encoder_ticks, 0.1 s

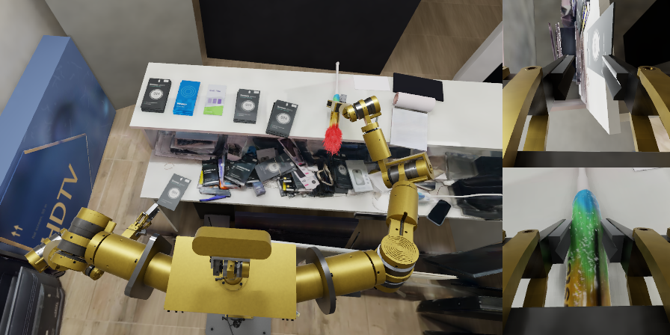R joints -22 54 52 -64 29 76 33, 800 -410 350, 70 -10 -70, -14 -99 0, 32. L joints 87 45 26 -49 83 96 -85, 316 447 41, 88 -45 -16, -15 7 -99, 33. Camera -142 -37 1464, 45 1 -89, 7 -100 2
1794,2659,2641,1319,2373,2912,2420,32,3041,2564,2346,1493,2996,3142,1083,33

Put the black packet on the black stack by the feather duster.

1796,2654,2642,1306,2376,2918,2424,0,3051,2598,2355,1560,2978,3143,1052,33
